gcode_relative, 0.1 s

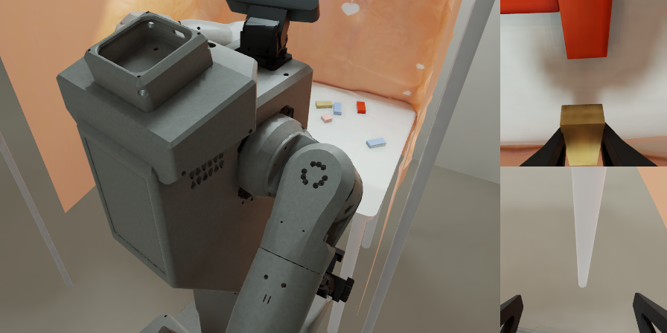R 239 -166 -192, 78 14 -61, 18 -98 0, 89. L 657 362 56, 34 9 -94, -25 97 0, 27. Base. Head 22 52. Camera -486 -473 912, 56 49 -67, 65 -76 0

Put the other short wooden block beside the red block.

T1 G91 G1 X0.0 Y0.0 Z0.0 A0.0 B0.0 C0.0 S89.3
T2 G91 G1 X-1.7 Y1.8 Z-1.4 A0.0 B0.0 C0.4 S22.7
